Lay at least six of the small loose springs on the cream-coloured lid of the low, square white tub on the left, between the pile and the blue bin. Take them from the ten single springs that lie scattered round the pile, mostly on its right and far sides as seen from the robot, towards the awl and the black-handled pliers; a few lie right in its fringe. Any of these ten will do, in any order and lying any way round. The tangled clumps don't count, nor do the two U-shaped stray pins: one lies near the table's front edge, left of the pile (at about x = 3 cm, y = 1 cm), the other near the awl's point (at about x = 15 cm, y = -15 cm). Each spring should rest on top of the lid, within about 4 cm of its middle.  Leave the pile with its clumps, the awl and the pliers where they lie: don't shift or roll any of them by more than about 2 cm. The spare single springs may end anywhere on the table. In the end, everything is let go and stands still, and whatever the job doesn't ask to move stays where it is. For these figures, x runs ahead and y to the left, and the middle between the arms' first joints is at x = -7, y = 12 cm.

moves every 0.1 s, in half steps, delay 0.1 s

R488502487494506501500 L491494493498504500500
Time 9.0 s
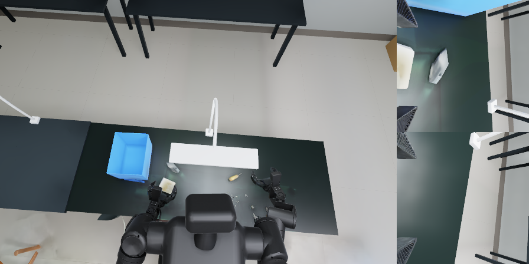C567 R595819331484557580598501519108e577770199 L457823310518560578598498479109e428748184

R479506474490510503500 L482488486498508502500
R454508451481520506500e481486472 L465478476496514504500e441452497
R442514430473528509500e468486469 L454470467494518505500e431434494
R420510419469528512500 L439460457493526507500
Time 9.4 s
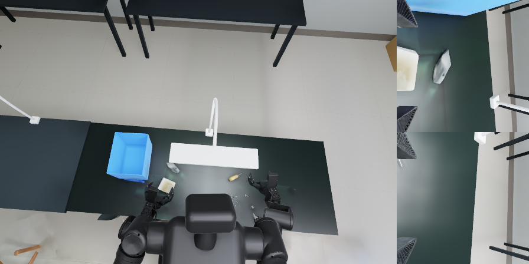C567 R591821324492566575600505506108e573770196 L454820307524562575596498472109e422742183

R417514411465534512500 L430456448493528507500
R412510413467536512500 L424454448493528509500
R417514411465534510500 L425456446491528509500
R425524410463534510500 L432460453493526509500
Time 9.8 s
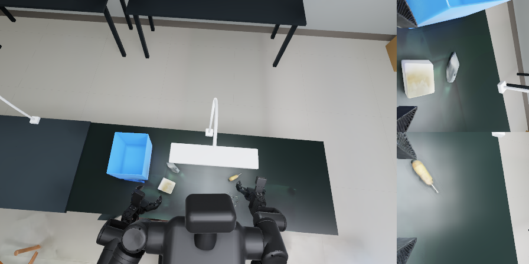C567 R575824307502581559598511481108e565768193 L441811297536566566588498453109e412725181

R423530406461536511500 L439466461493522509500
R430536413465532510500e500490486 L448476468495516507500
R437538427469526510500e501490488 L457478473497514506500
R457534455485510506500 L467486480496510504500
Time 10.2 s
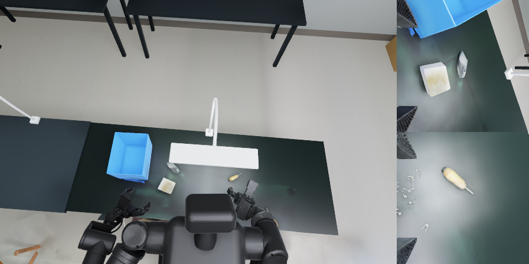C567 R563829293509592539590510457108e565767191 L431804289543570557580500440109e410713180

R475524479 L476490487496506502500
R488514485e525490489 L487494493
R493506493e524496497 L494498497
R500502496
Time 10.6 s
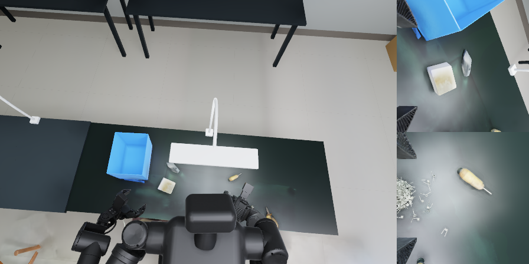C567 R558832289508593535589510455108e567765189 L428802287544571554578499437109e409710180

hold
hold
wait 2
R493502507494476497460
R486502516487452493460
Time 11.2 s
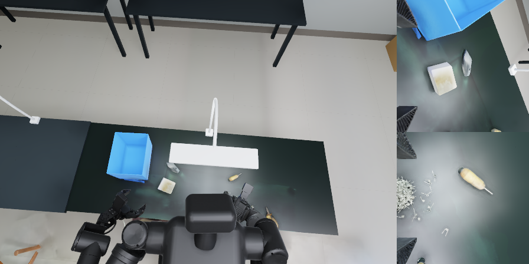C567 R557833288507594534590509458106e570766191 L428802287544572554578499437109e409709180

R494498533489442489460e594544600
R494496539491440491460e609532612
R492500533491438489460
R490500533491438489468
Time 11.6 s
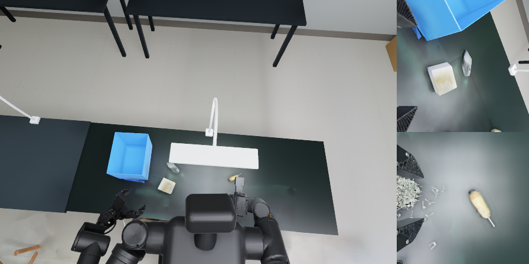C567 R554833291499597525600502496056e586772209 L428802287544572554578499437109e409709180

R486502532489438491482e603486643
R488504534489438489493e606468655
R493506531488438487500
R491506531489436489500
